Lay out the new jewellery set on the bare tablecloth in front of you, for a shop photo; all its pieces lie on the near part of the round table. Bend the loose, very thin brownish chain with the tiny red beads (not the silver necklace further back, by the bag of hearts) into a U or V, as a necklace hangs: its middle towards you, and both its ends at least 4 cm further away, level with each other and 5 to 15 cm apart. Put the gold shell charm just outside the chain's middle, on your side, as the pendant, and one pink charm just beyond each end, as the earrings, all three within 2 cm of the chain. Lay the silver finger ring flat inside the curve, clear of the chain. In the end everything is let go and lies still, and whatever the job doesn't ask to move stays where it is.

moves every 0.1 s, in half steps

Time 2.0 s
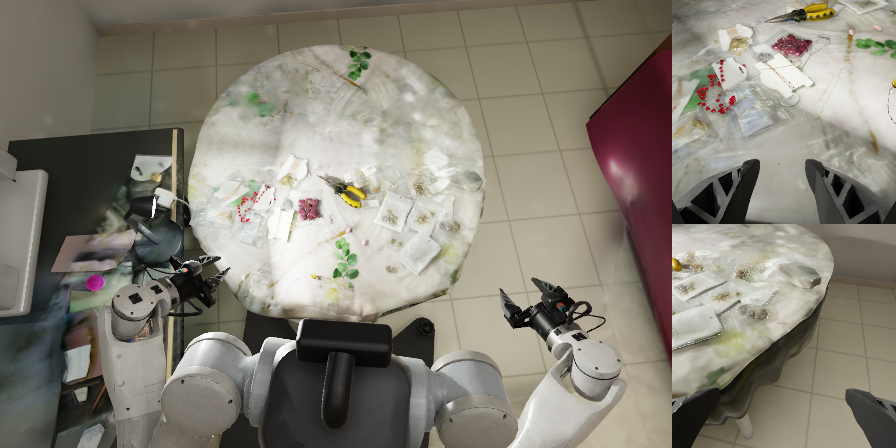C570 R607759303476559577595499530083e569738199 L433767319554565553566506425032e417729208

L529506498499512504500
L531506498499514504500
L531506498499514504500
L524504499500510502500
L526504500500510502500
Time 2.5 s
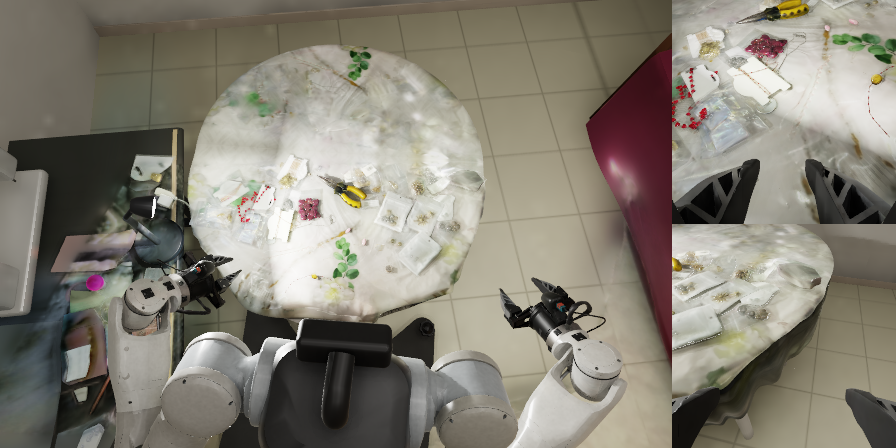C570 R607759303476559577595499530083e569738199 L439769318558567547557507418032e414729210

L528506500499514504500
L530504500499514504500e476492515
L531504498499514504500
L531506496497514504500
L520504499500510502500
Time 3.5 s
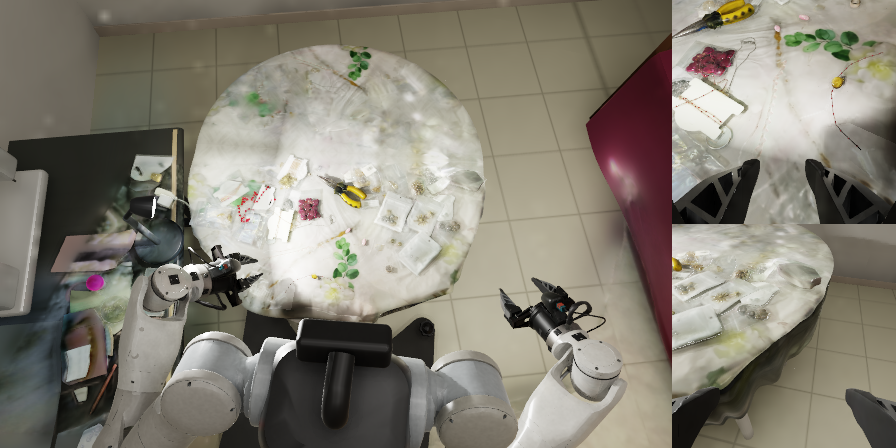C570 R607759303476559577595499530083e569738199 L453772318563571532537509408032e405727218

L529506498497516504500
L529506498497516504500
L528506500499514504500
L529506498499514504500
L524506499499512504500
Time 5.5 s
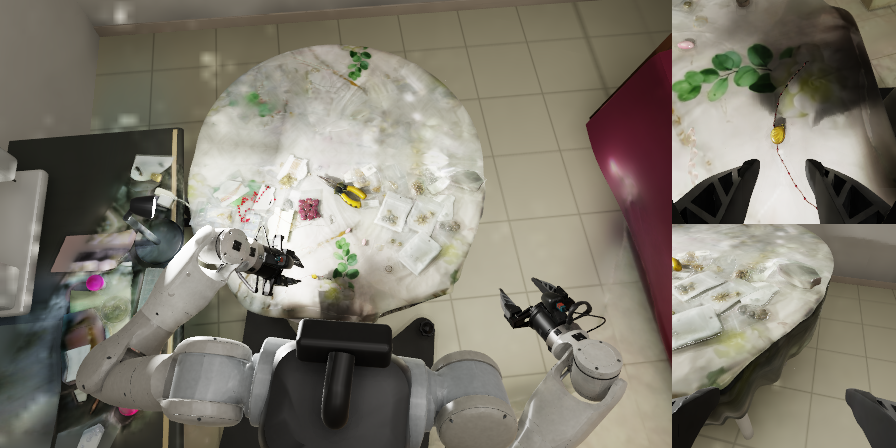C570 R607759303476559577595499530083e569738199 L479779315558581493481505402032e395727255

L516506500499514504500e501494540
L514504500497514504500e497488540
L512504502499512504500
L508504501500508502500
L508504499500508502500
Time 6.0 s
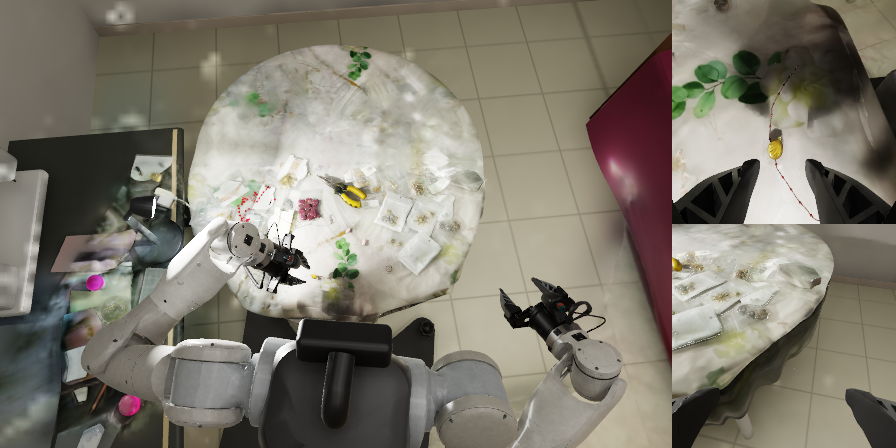C570 R607759303476559577595499530083e569738199 L482780315555582486471504404032e396727263

L508504501500508502500e498490526
L510502499500510502500e496486530
L506504503500510502500
L508504501500508502500
L506504501500506502500
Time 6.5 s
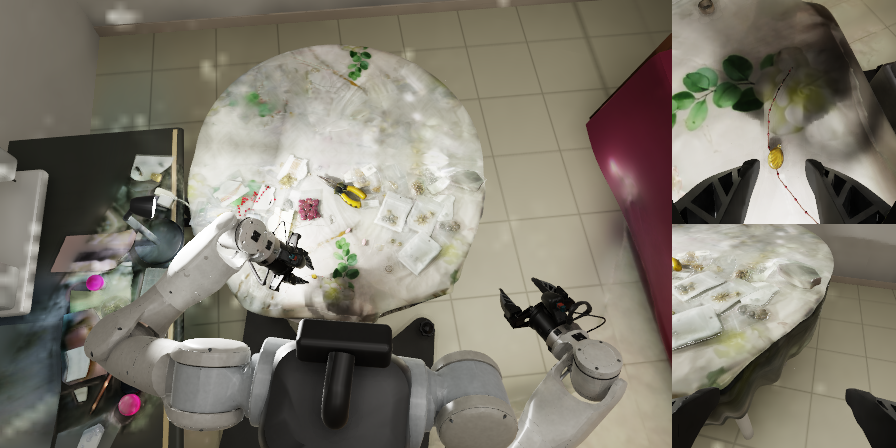C570 R607759303476559577595499530083e569738199 L484781315552583482463503407032e397726268

L506502499500508502500e498486526
L506502501500508502500e496482530
L504504503499508504500
L506504501500508502500
L508504501500510502500
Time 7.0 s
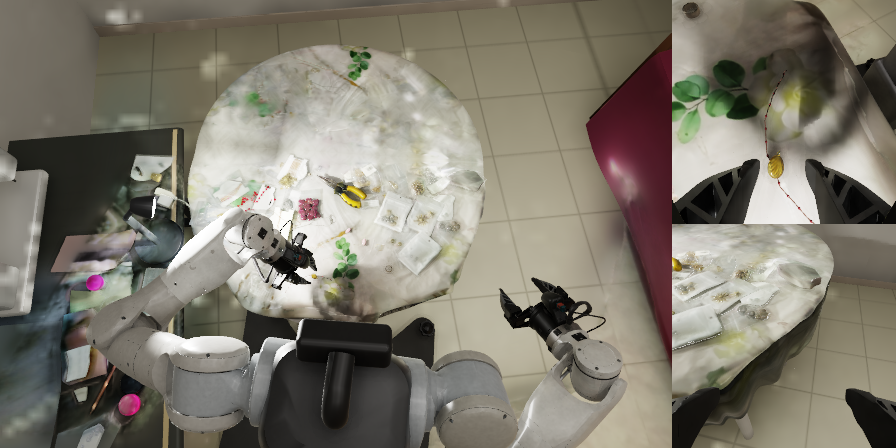C570 R607759303476559577595499530083e569738199 L486781315549584477456501410032e398725273

L506506501500510502500e504488527
L506504501500510502500e502484529
L502504502499508504500
L504502501
L502502500
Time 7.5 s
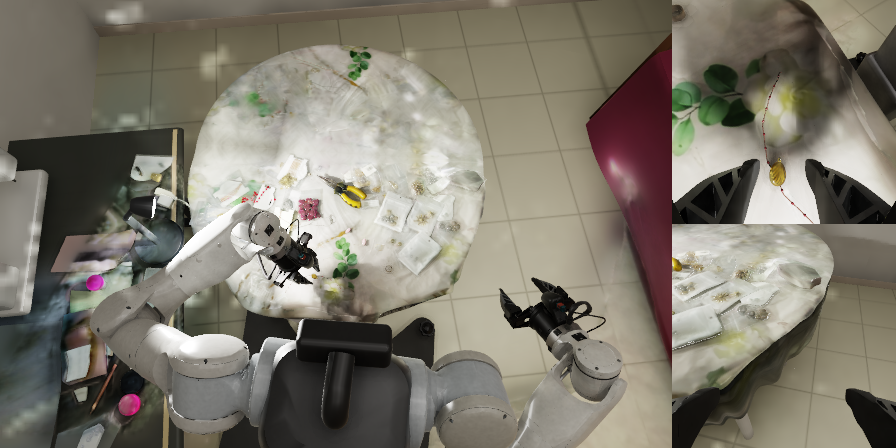C570 R607759303476559577595499530083e569738199 L487782315546585474451500413032e399724278

hold
hold
L500508502500504500495
L501514504500506500495
L501514506500506500494
L499508504e498484516
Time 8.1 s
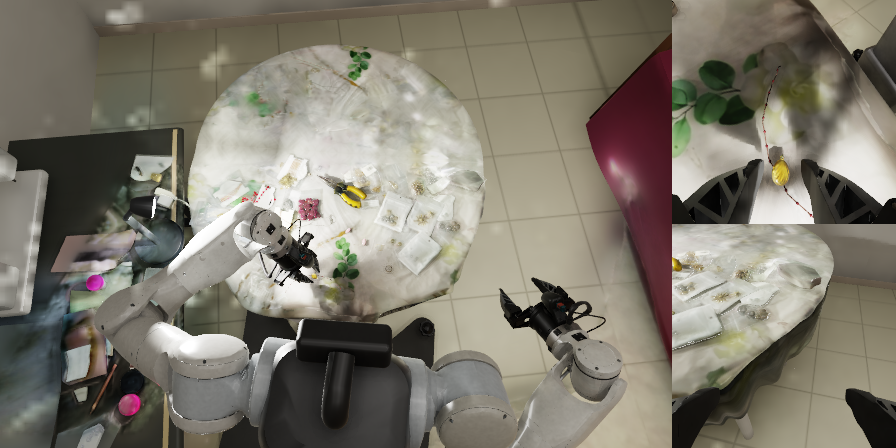C570 R607759303476559577595499530083e569738199 L487784315545585472447500415026e400724279

L500508502500500500495e494480515
L497510504
L500508500
L500502500500500500492
L500500500500500500495
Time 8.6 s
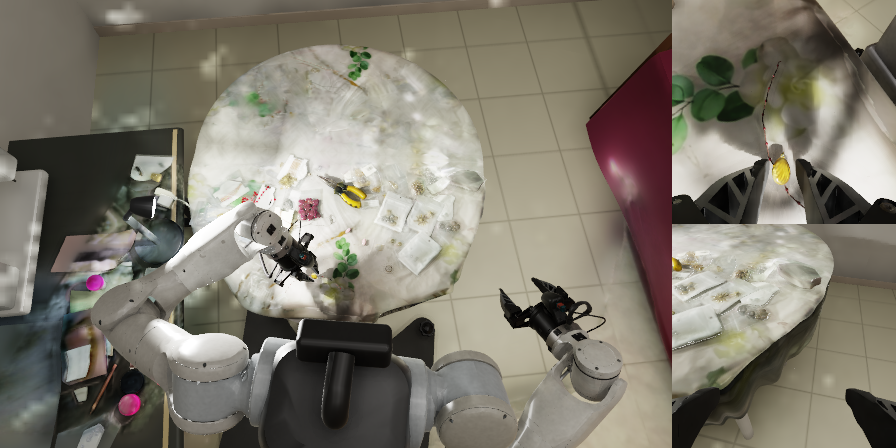C570 R607759303476559577595499530083e569738199 L487786315545585472448500415018e399722280

L500500500500500500492
L500500500500500500493
L500500500500500500494
hold
hold
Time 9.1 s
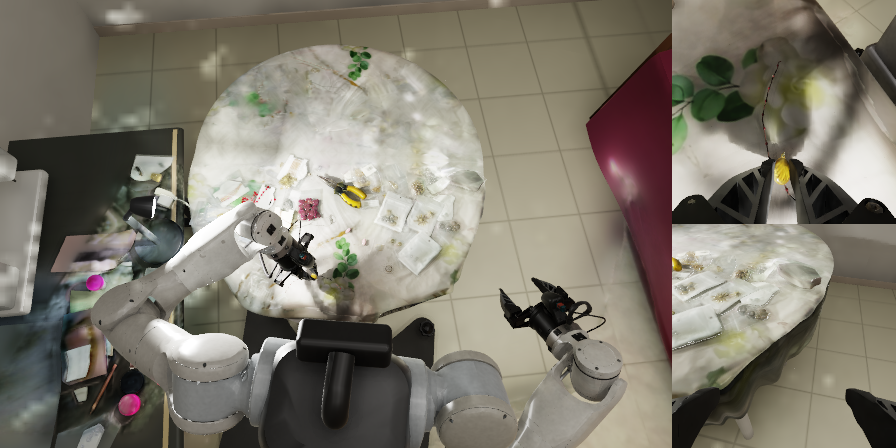C570 R607759303476559577595499530083e569738199 L487786315545585472448500415010e399722280

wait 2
L500492500
L500484498
L500480488e487476504
L499480480e482472502
L498490486
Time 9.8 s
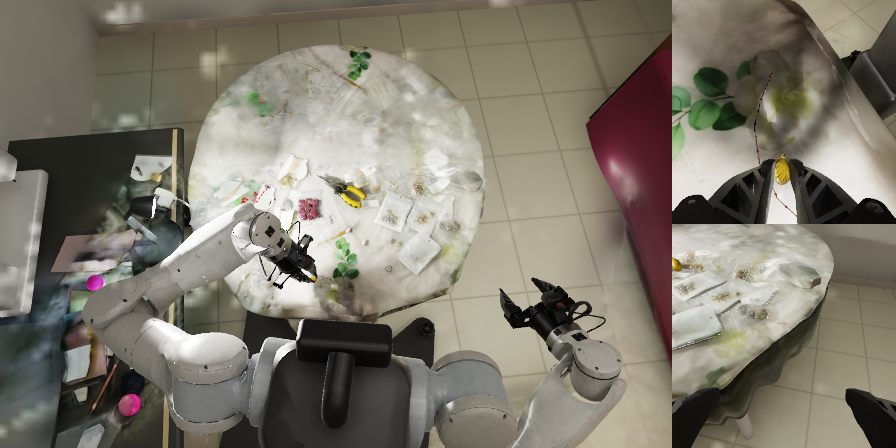C570 R607759303476559577595499530083e569738199 L487782313545585472448500415010e397719281

L501496494
hold
hold
L498500488489492505500
L497500475479482509500
L499502480483486508500
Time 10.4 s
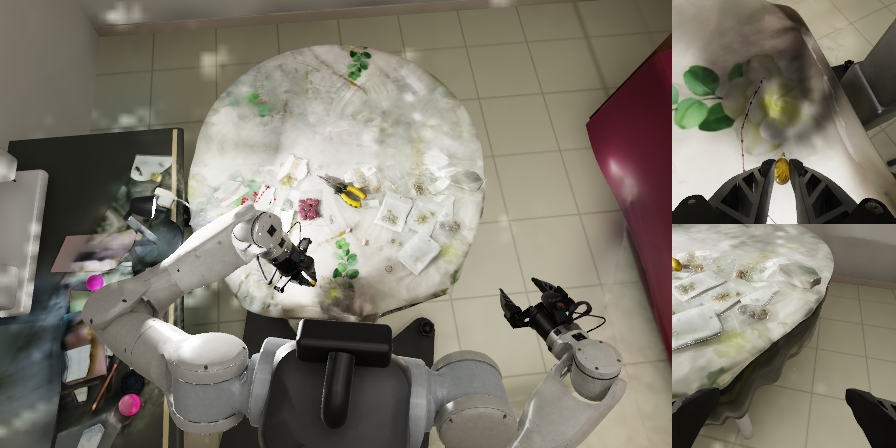C570 R607759303476559577595499530083e569738199 L487782310544584468454491412010e397718281

L499506478481486507500
L500508472474482511500
L499506480483488508500e501492510
L499504492487490504500e498486514
L496504497487488506500
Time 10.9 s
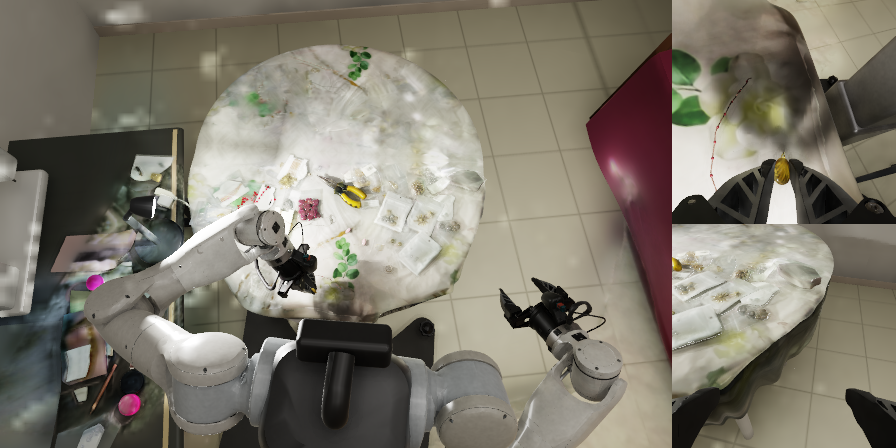C570 R607759303476559577595499530083e569738199 L486783305543581460466474410010e398718282

L499508496487488508500
L501506494485490506500
L500506498492494503500
L500508500
L500506500500500500509e499490508
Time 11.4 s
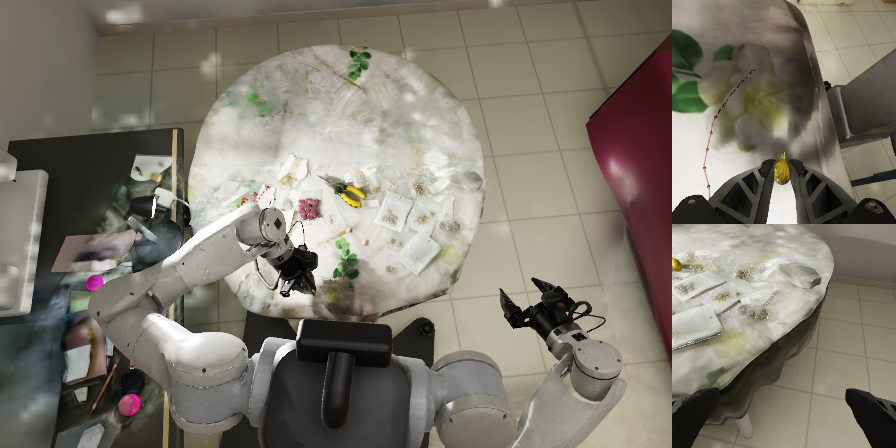C570 R607759303476559577595499530083e569738199 L486785305542580457473466410010e399719283

L500504498500500500509e499490508
L497500504500500502506
hold
hold
hold
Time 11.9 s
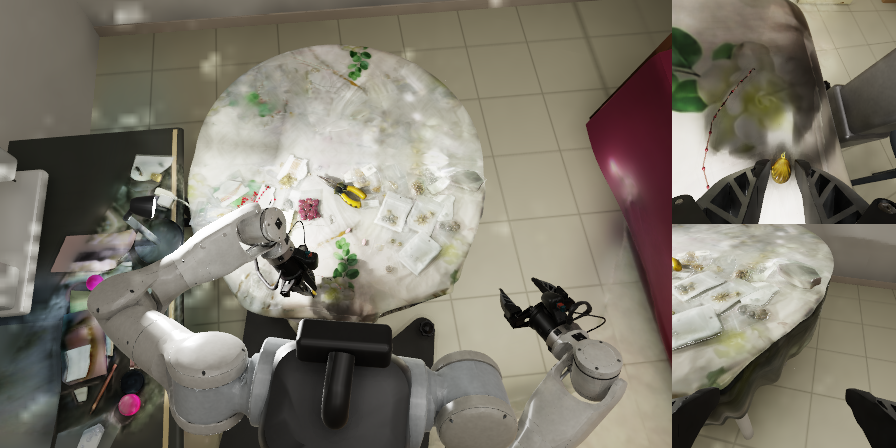C570 R607759303476559577595499530083e569738199 L486785305542580457473466410018e398717284

L500494502502498498500
L501488504505496497500
L500490512511492493500
L502496518516488490500
L500498516516488490500
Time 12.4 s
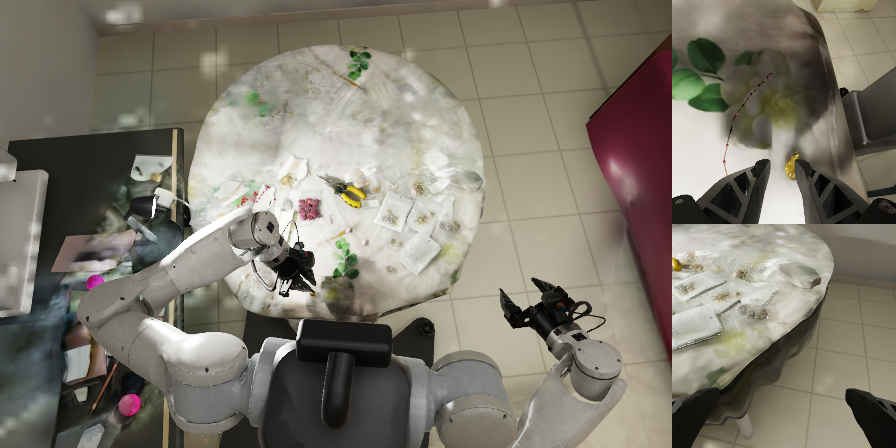C570 R607759303476559577595499530083e569738199 L486784308549581467477475406018e395716280

L501498510509494493500
L501498510507496495500
L502498514509494493500
L500498512509494493500
L499498510507494495500
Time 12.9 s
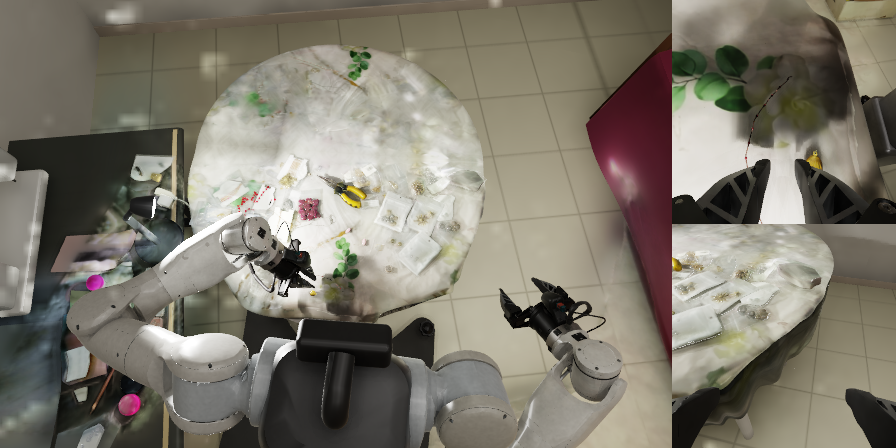C570 R607759303476559577595499530083e569738199 L486784311555580476481484403018e392714276

L499498510506494497500
L501498508505496497500
L501498508505496497500
L501498510505496497500
L501498506505498497500
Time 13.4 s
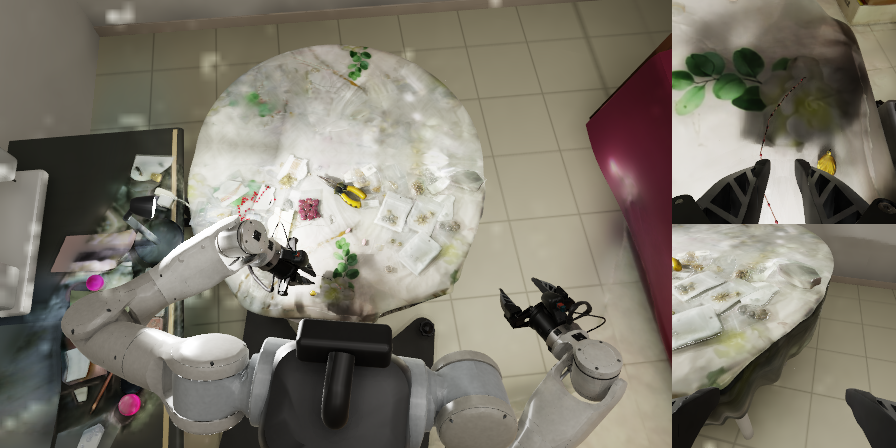C570 R607759303476559577595499530083e569738199 L486784313558580482485489402018e391713274

L501498506505496497500
L499498506506496497500
L499498508507496495500
L501498508507494495500
L499500508507494495500
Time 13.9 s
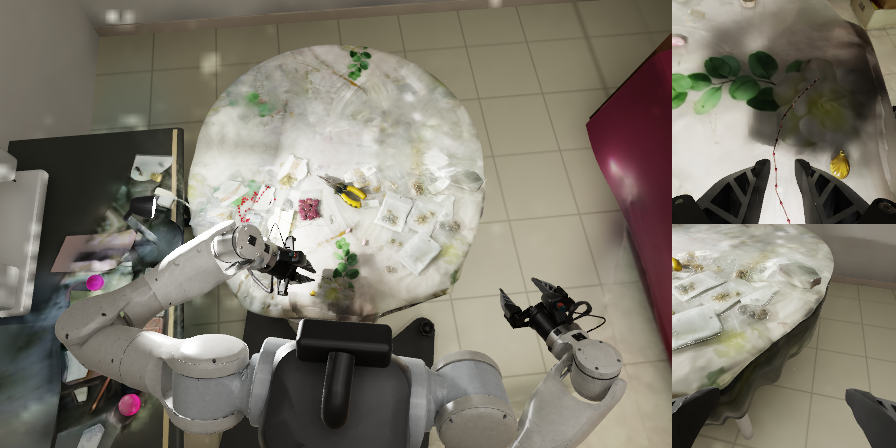C570 R607759303476559577595499530083e569738199 L486784315561578489489495401018e389712272

L501498506507496495500
L499498508506496497500
L501498506506496497500
hold
hold
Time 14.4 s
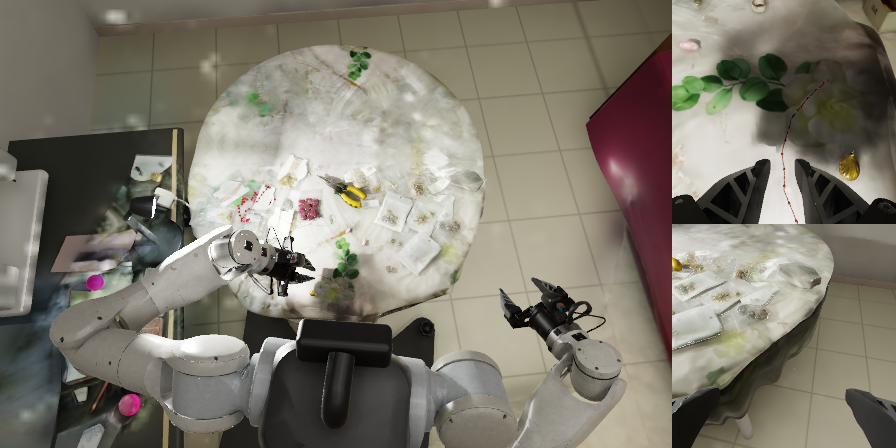C570 R607759303476559577595499530083e569738199 L486784316563577494491500400018e388710270

hold
hold
L500502500500496498500
L500504498500494498500
L501508496500494500500
L500508498500494500500
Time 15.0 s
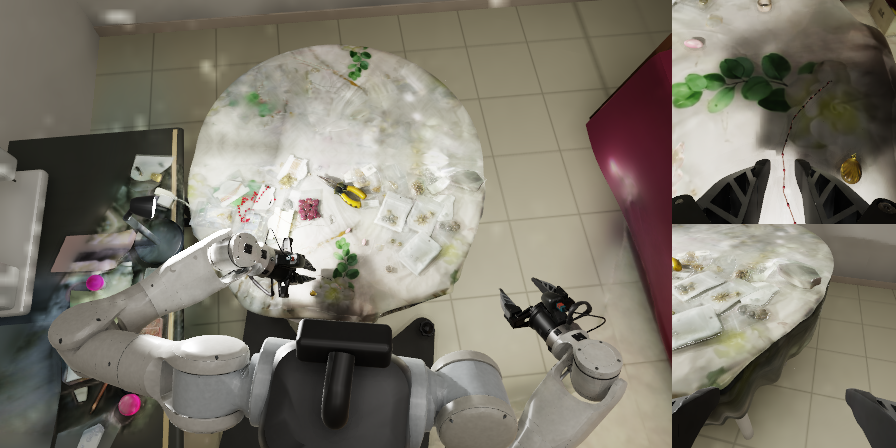C570 R607759303476559577595499530083e569738199 L487784316564576497495500400018e388710269

L500508498498492500500
L500508498498494500500
L500506498
L500506500
L500506500
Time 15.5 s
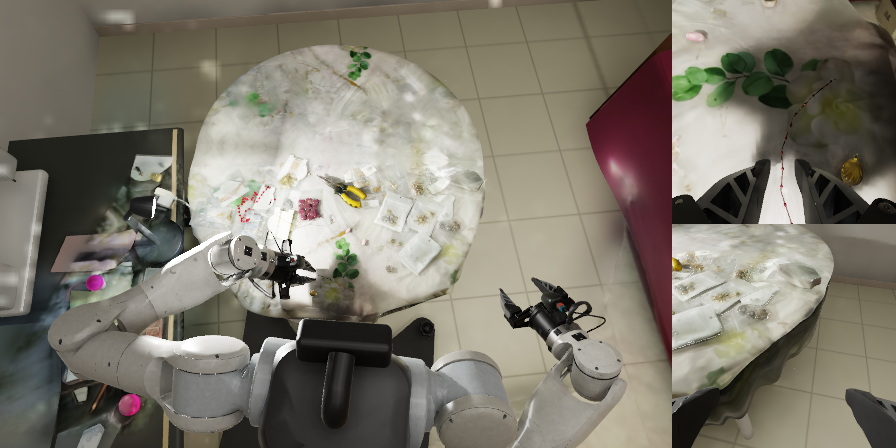C570 R607759303476559577595499530083e569738199 L487786316565576499498500400018e388710268

L500508500
L500508500
L500508500
L500508498
L500508498
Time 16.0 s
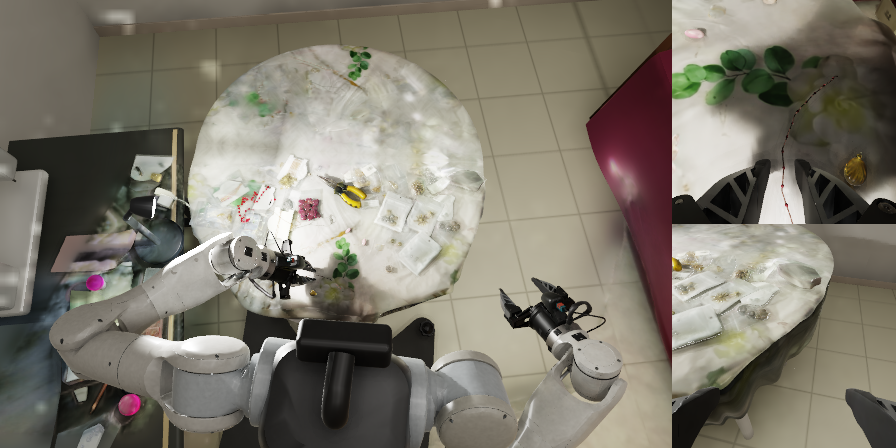C570 R607759303476559577595499530083e569738199 L487787316565576499498500400018e388711268

L500510498
L500500500
L500500500
hold
hold
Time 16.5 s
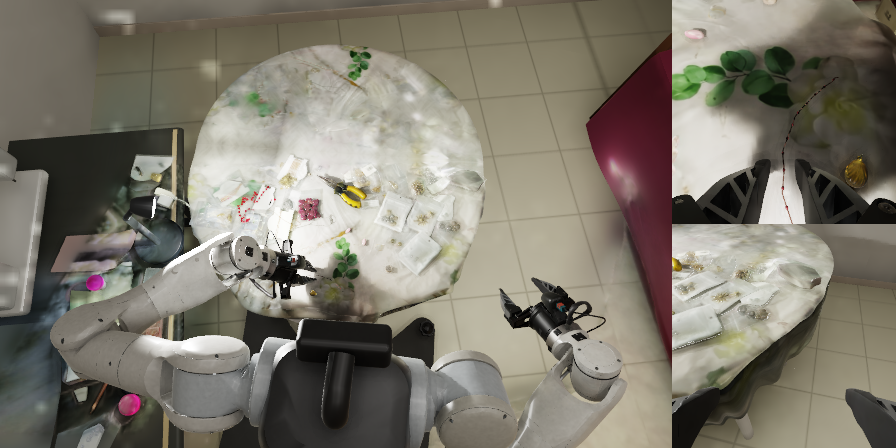C570 R607759303476559577595499530083e569738199 L487787316565576499498500400018e388711269

hold
L500504500
L500506500
L500506500502500500495
L498506500502500500495
L498506498500500500494
L496506497500500502495
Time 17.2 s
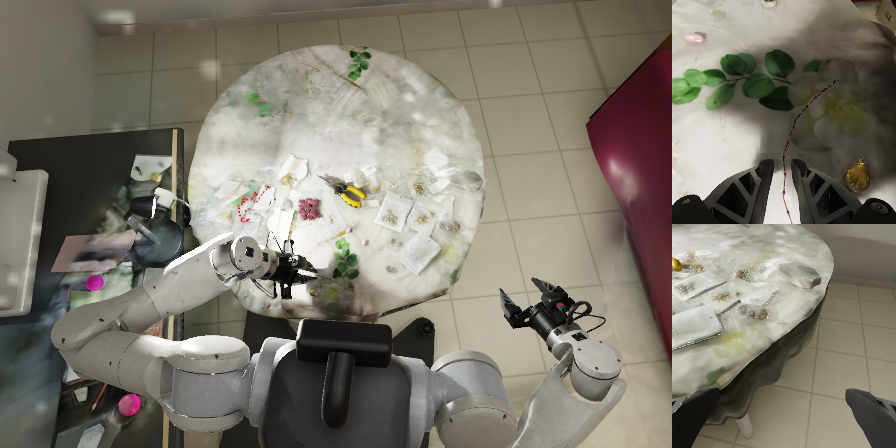C570 R607759303476559577595499530083e569738199 L488787317565576499498501400012e388711269

L496506499500498502495
L496506499500498502495
L496506499500500502495
L494506499500500502495
L494506501
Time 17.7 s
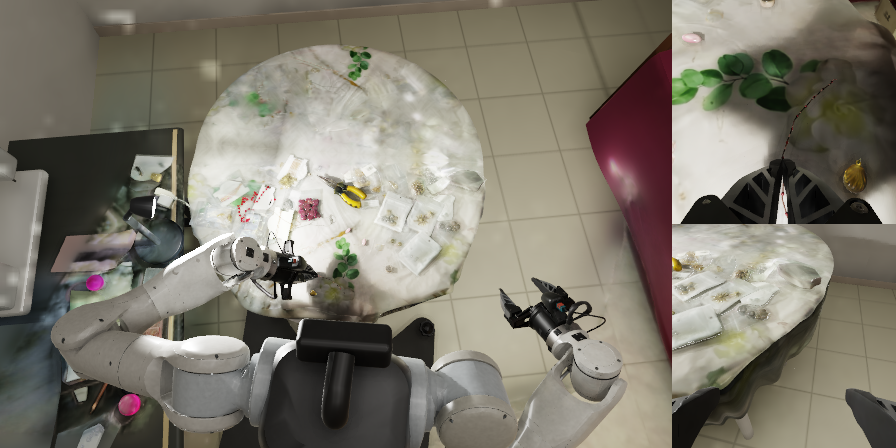C570 R607759303476559577595499530083e569738199 L488787316565576499498500400000e388711269

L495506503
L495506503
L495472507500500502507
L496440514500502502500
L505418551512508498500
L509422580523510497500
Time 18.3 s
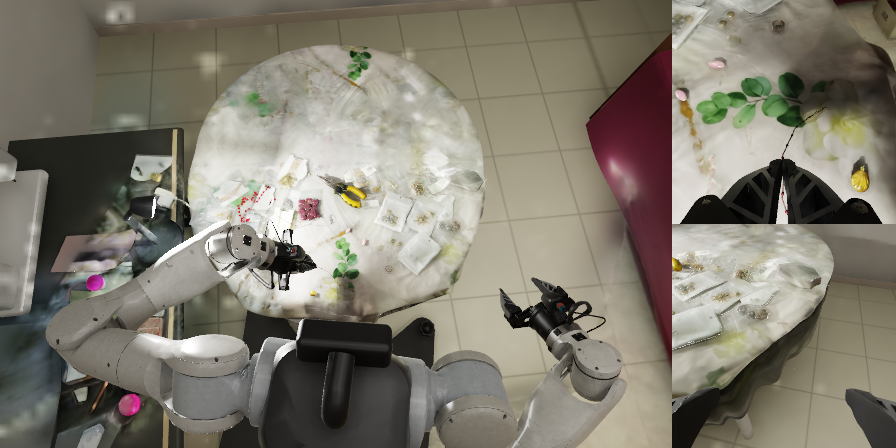C570 R607759303476559577595499530083e569738199 L487777320565576498495502400000e388709270

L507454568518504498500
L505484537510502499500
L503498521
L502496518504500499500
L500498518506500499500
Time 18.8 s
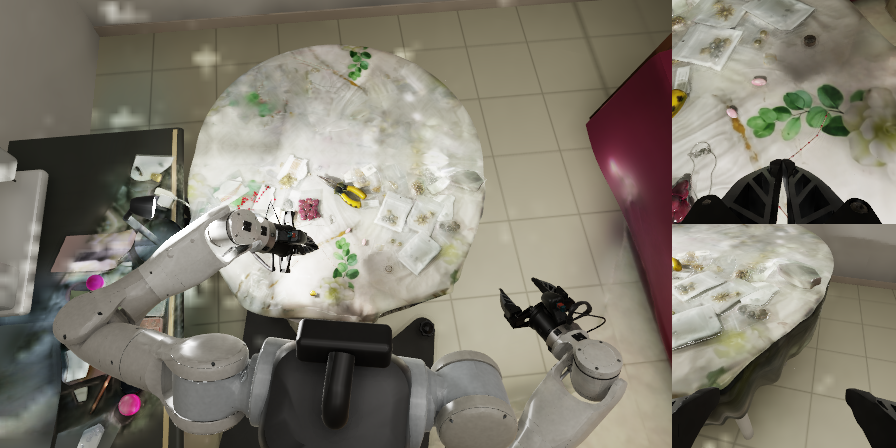C570 R607759303476559577595499530083e569738199 L488771331565576505493513401000e390711274

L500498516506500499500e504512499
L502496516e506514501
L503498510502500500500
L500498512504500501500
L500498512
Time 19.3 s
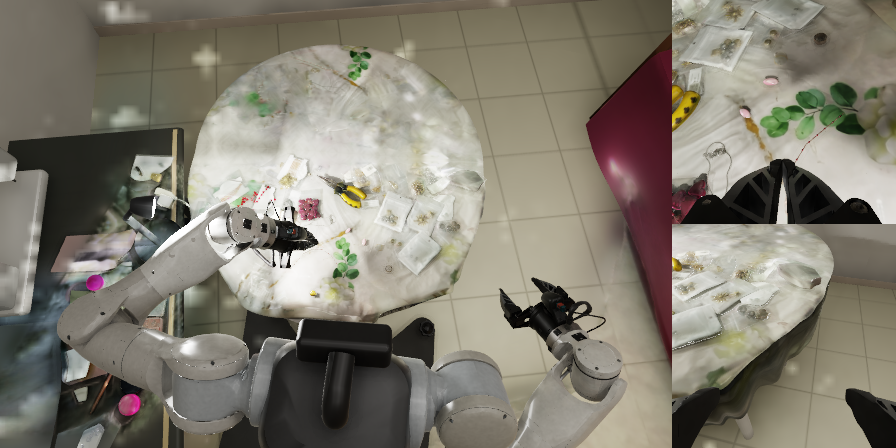C570 R607759303476559577595499530083e569738199 L489771334565575507493516402000e391712274

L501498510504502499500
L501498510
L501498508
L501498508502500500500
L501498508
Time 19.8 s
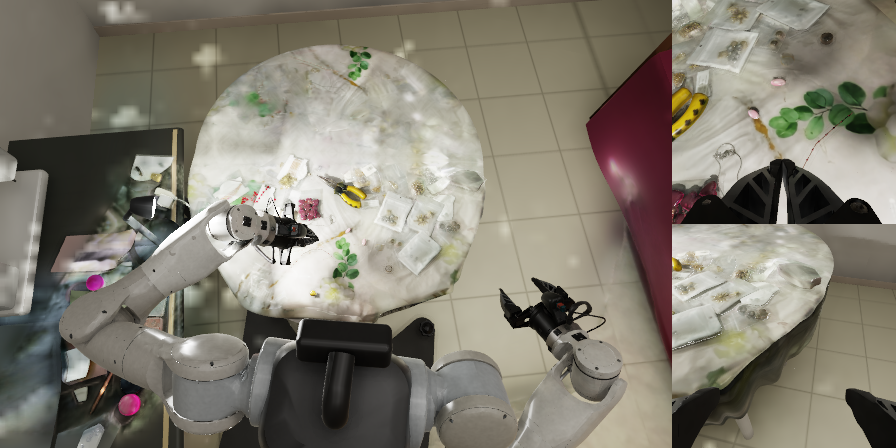C570 R607759303476559577595499530083e569738199 L489770336566575508492518402000e391713275

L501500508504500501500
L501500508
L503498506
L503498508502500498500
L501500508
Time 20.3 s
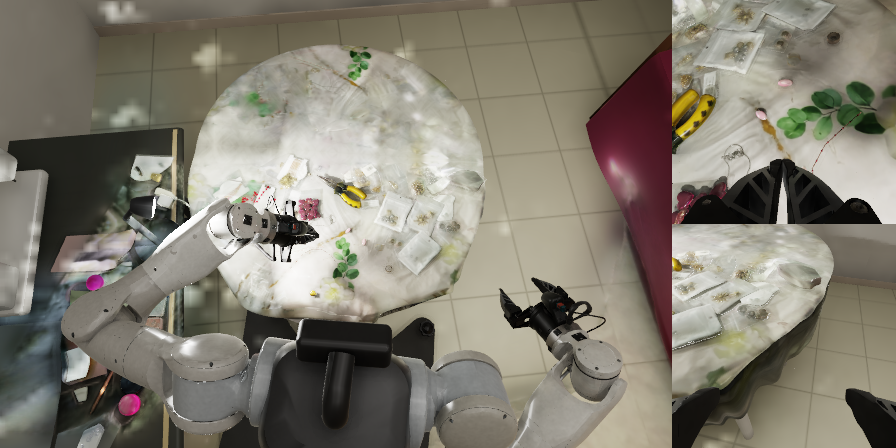C570 R607759303476559577595499530083e569738199 L489770338566575510492520402000e392713276

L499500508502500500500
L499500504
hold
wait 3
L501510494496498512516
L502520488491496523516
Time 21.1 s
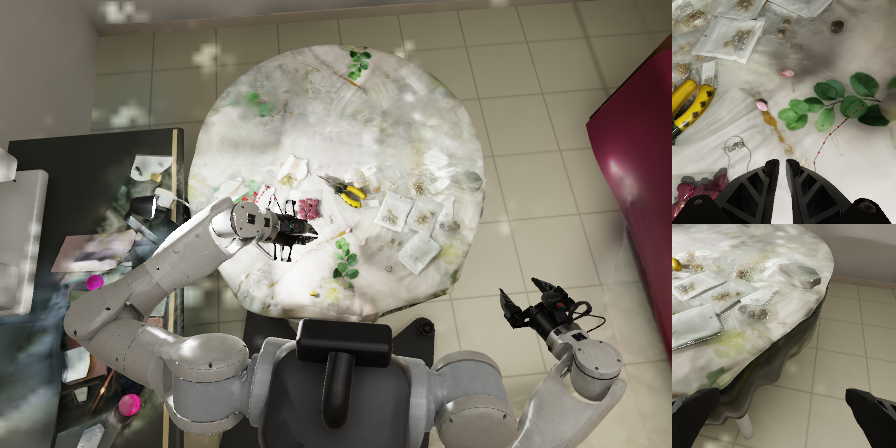C570 R607759303476559577595499530083e569738199 L488772339561579510492518402010e393714277

L508512487494498517510
L505510491496498514500
L501516490494496513500
L503516490494496511500
L501516492496498512500
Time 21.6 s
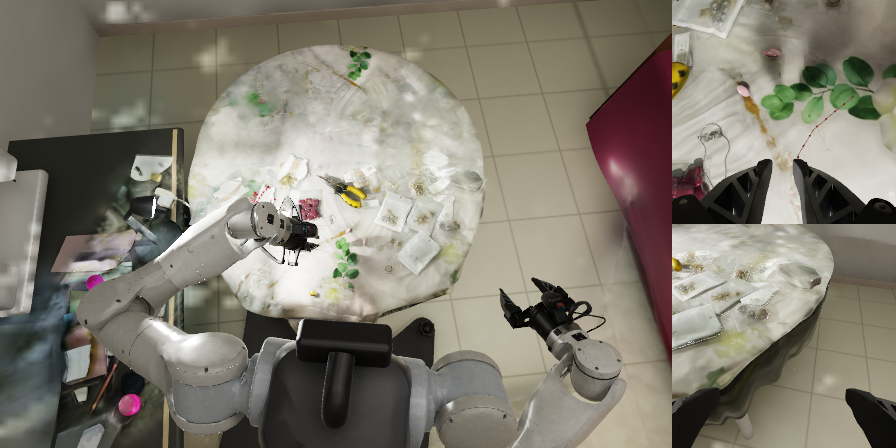C570 R607759303476559577595499530083e569738199 L489776336549587507493512401015e396716282

L501514494496498512500
L503506496497498506500
L500506498497498506500
L498510498497498510500
L501510496497498510500
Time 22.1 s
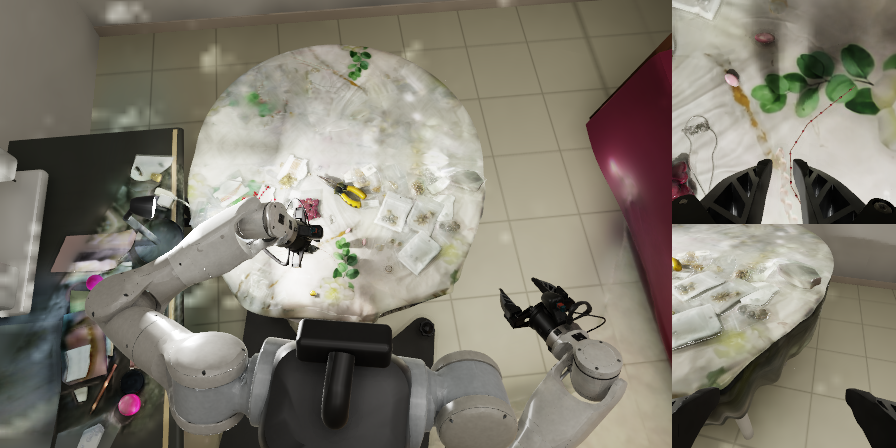C570 R607759303476559577595499530083e569738199 L489779335542590505494508401015e398717285

L500510498497498508500
L500510498497498506500
L500508498497498506500
L500506498497498506500
L500506498497498506500
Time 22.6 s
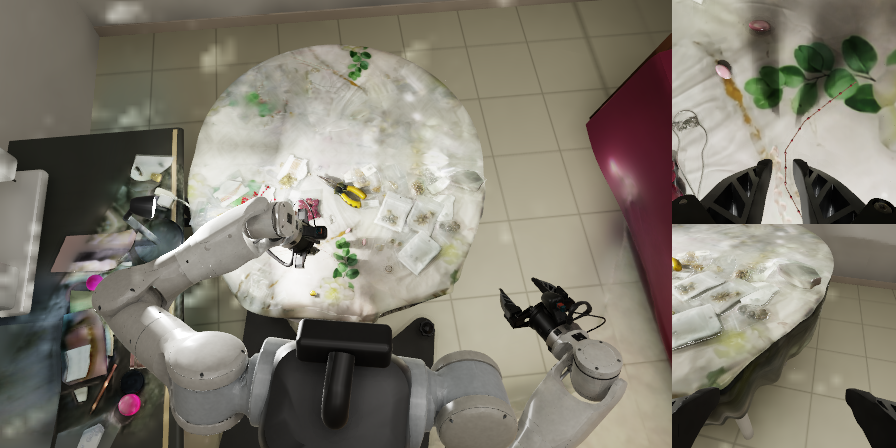C570 R607759303476559577595499530083e569738199 L489781334537593504496506400015e401718287

L500506498497498506500
L500506500497498508500
L500508500497498510500
L500508500497498510500
L498508500497498508500
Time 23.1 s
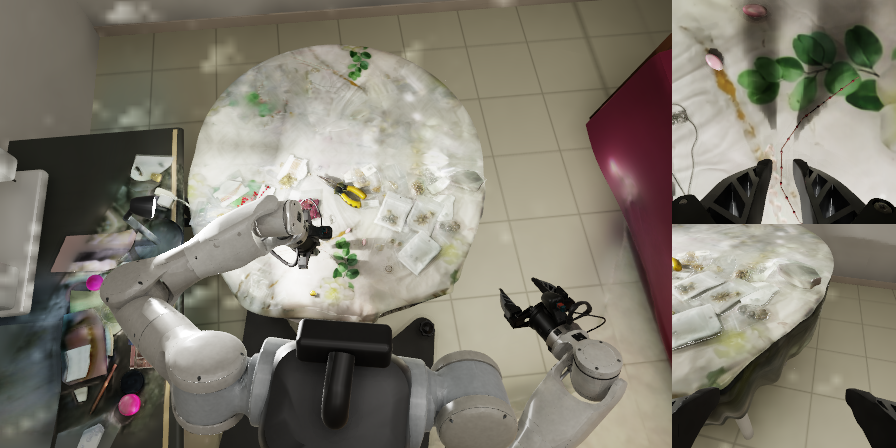C570 R607759303476559577595499530083e569738199 L489783334530595501497502400015e404718291

L498506500497498508500
L498506498497498510500
L500504500497498508500
hold
hold
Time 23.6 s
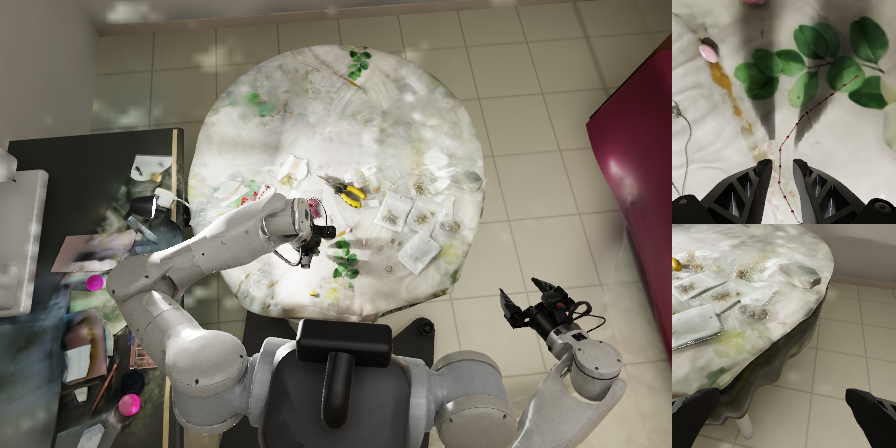C570 R607759303476559577595499530083e569738199 L489784334525597500498500400015e406717294

hold
hold
Le494474513
Le490448527
L495500505e492434531
L497500504e496430532
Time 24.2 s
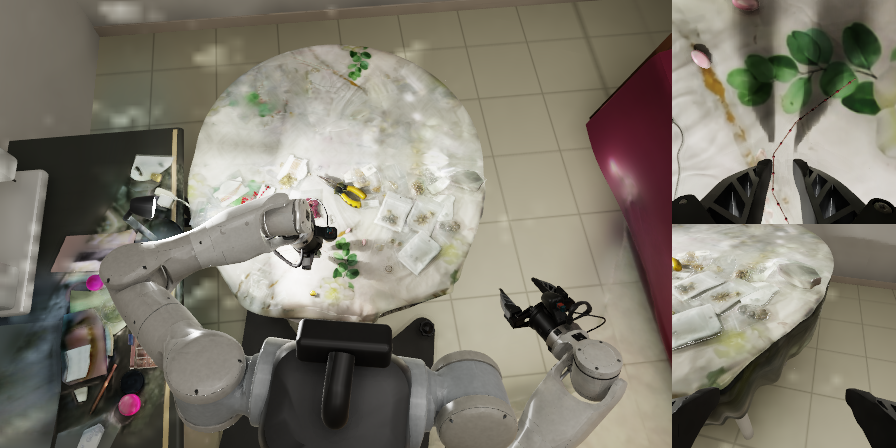C570 R607759303476559577595499530083e569738199 L490784332526597498497498400015e405709298

L493500509e500424532
L488498514506498503500e502416533
L486498516506496503500e506410533
L488498511e514406532
L489500509e519398535
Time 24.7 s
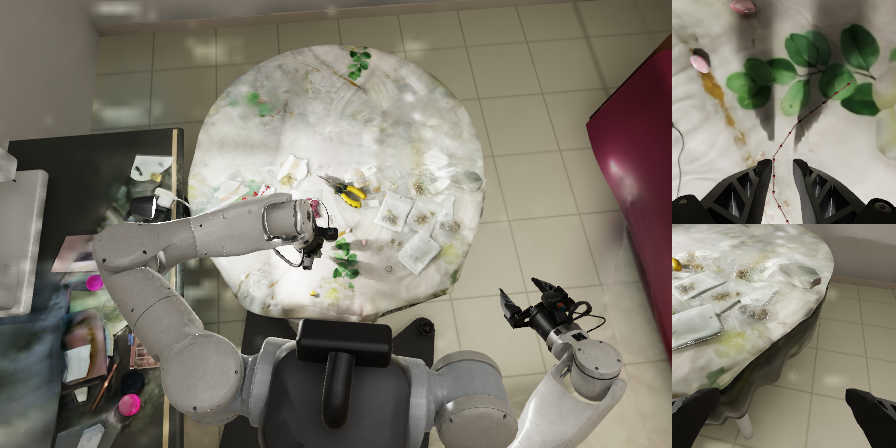C570 R607759303476559577595499530083e569738199 L491784333526597498496499400015e406696304

L487500508502494502500e528392534
L484500510502494502500e534390533
L484500512502494502500e540392530
L482500512502492502500e547396527
L482500514502492502500e544408520
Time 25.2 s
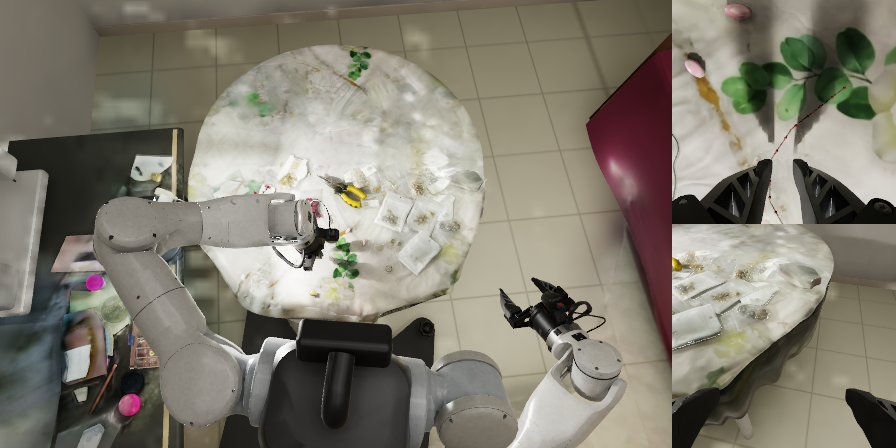C570 R607759303476559577595499530083e569738199 L491784332526597498495499400015e412681310

L480500515502492502500
L482500514502494502500
L488500511502494502500
L489498509502494502500
L489498509502494500500
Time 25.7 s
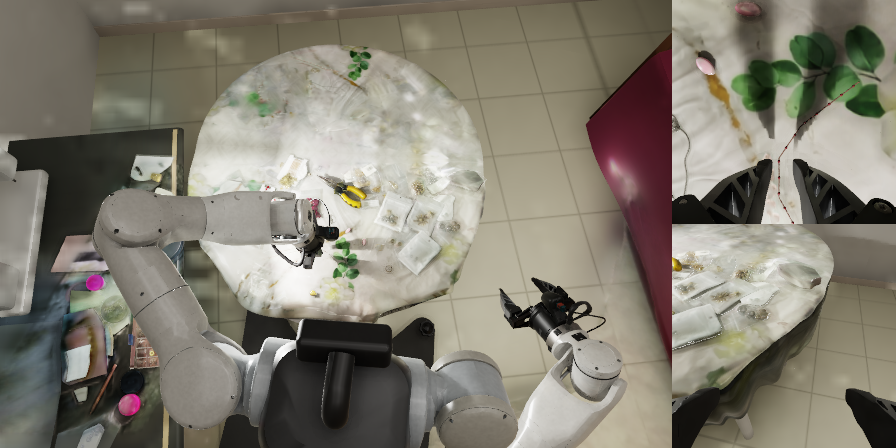C570 R607759303476559577595499530083e569738199 L491784334525597500496501400015e415676311

L484502502
L486506496
L492504499
L494502499
hold
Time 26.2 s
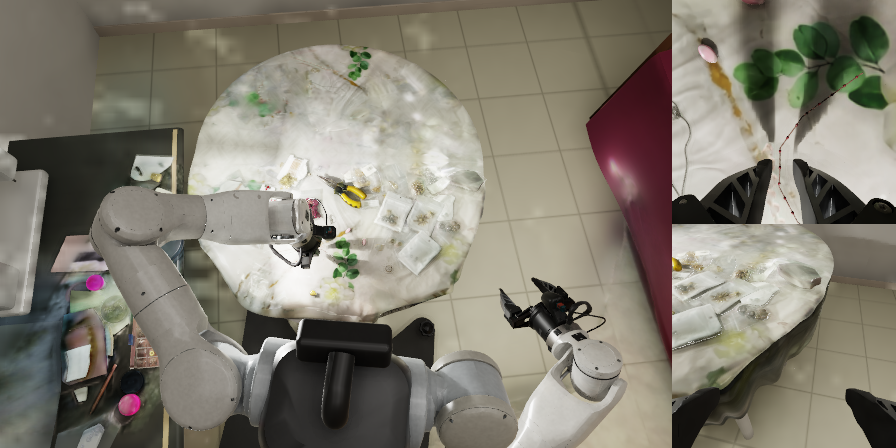C570 R607759303476559577595499530083e569738199 L489784334525597500498500400015e416673311

hold
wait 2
L500504500
L500506502
L500508502500502500500
L498510502
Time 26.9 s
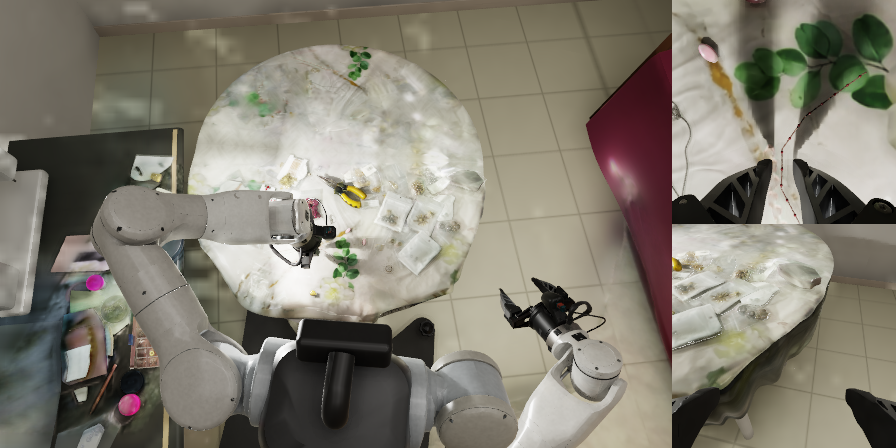C570 R607759303476559577595499530083e569738199 L489785334525597500498501400015e416673311

L498510500
L498508500
L498506500
L498506502
L500506502
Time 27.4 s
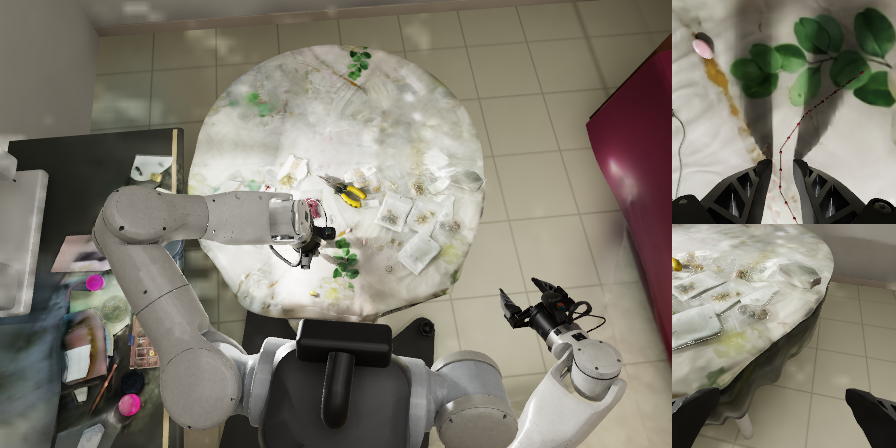C570 R607759303476559577595499530083e569738199 L489787334525597500497500400015e416674312

L500508500
L500508500
L500500500
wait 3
L500504500
L500506500498500502500
L500506500498500502495
L498506500500500502495
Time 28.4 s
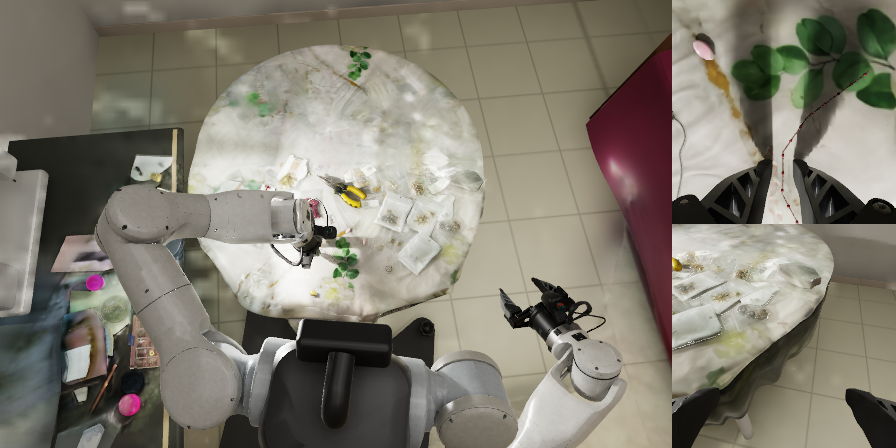C570 R607759303476559577595499530083e569738199 L489787334525597499497500400014e417674312

L498504500500500500495
L498504500500500500495
L498504500500500500495
L496500499502500500495
L496500501502500500495
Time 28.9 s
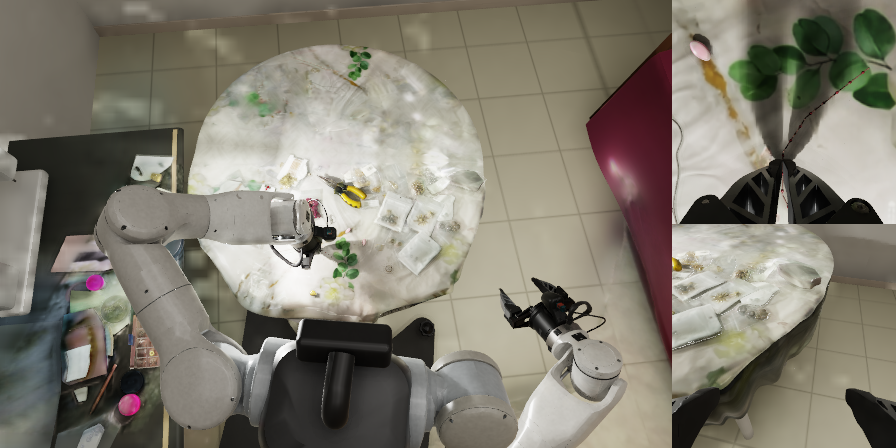C570 R607759303476559577595499530083e569738199 L489787334525597499497500400000e417674312

hold
hold
hold
L498494502500500502507
L498486500
L514488504500510500500
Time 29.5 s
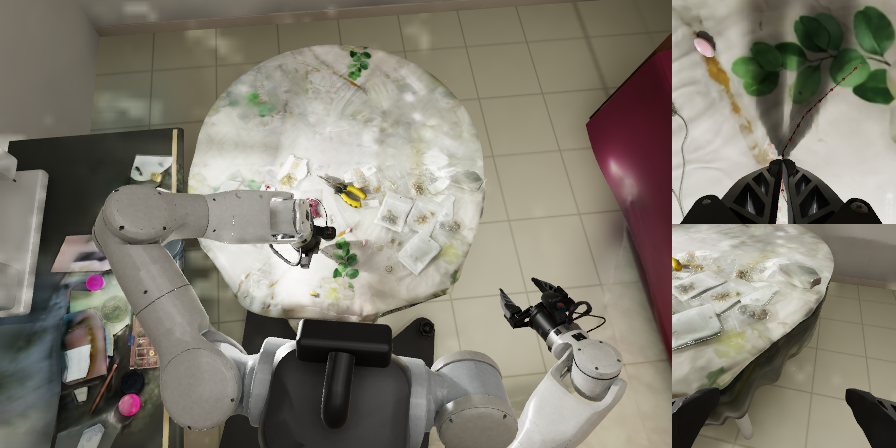C570 R607759303476559577595499530083e569738199 L489786334524597499496500400000e417673312

L525494508500520498500
L528498516500524500500
L516500512500516500500
L519498511500518500500
L523500507500524500500
